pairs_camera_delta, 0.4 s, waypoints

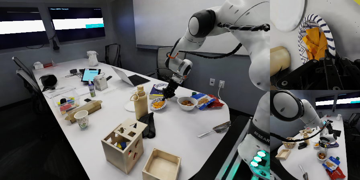R 233 77 1049, -49 85 18, 81 36 46, 9. Camera 594, -10 -90 -42

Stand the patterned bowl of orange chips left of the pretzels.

position x=+12 y=-36 z=-45 rotation rx=-1.6 ry=-5.0 rz=-1.8 grip=-9
